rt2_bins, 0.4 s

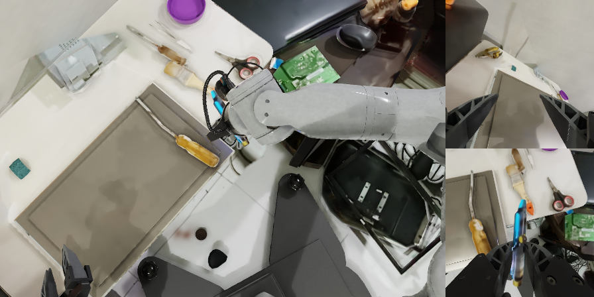R 421 -109 197, 30 4 -95, 14 -99 0, 19. L 308 311 233, 93 -1 -37, 23 -76 61, 74. Camera 163 42 1068, 24 -12 -96, -44 -90 0

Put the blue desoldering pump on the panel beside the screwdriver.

0 127 174 134 128 127 146 255 128 128 128 128 128 128 17
